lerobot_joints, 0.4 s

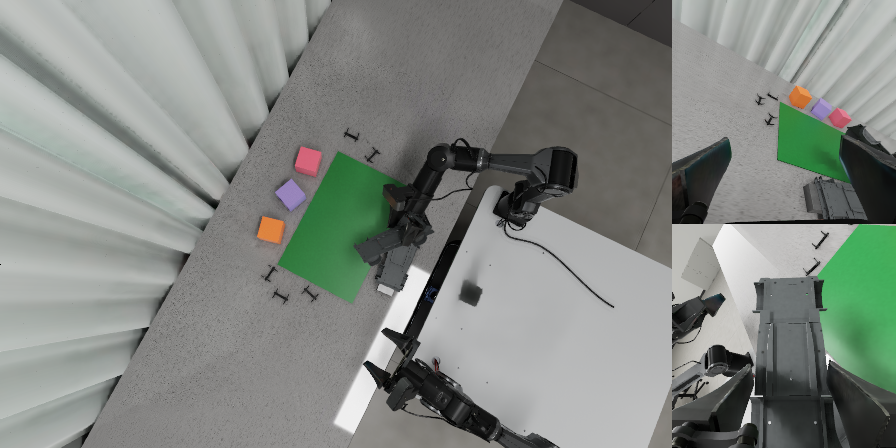R joints 17 90 -68 61 67 -47, 283 -26 134, 3 83 -55, 65 -44 -62, 67. L joints -6 20 -21 -12 20 -24, 208 255 152, 96 -14 -26, 0 -87 49, 99. Camera 364 188 1327, 6 -14 -99, -89 -45 1
{"right_j1.pos": 17.3, "right_j2.pos": 89.6, "right_j3.pos": -68.2, "right_j4.pos": 60.6, "right_j5.pos": 67.4, "right_j6.pos": -47.1, "right_grip.pos": 68, "left_j1.pos": -6.0, "left_j2.pos": 20.1, "left_j3.pos": -21.1, "left_j4.pos": -11.8, "left_j5.pos": 20.4, "left_j6.pos": -24.4, "left_grip.pos": 100}

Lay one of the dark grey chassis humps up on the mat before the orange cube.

{"right_j1.pos": 15.6, "right_j2.pos": 83.5, "right_j3.pos": -60.5, "right_j4.pos": 79.4, "right_j5.pos": 58.8, "right_j6.pos": -18.5, "right_grip.pos": 57, "left_j1.pos": -10.1, "left_j2.pos": 48.5, "left_j3.pos": -46.5, "left_j4.pos": -42.9, "left_j5.pos": 34.6, "left_j6.pos": -31.6, "left_grip.pos": 95}
